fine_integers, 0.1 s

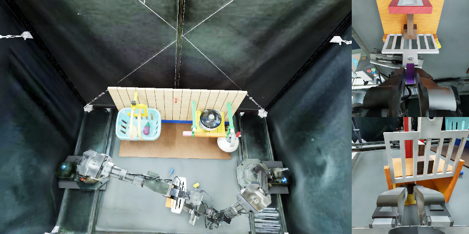R -152 -36 39, 34 92 -18, 94 -35 0, 8. L -134 -55 170, -6 -41 -91, 99 -17 1, 12. Camera -216 12 1228, 44 -1 -90, 2 -100 2
-15152,-3553,3929,-16179,-11211,-13510,828,-13387,-5526,17003,21614,18184,-4553,1186

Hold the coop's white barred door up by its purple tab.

-15159,-3546,3922,-16173,-11231,-13520,2110,-13385,-5525,16999,21614,18187,-4554,0
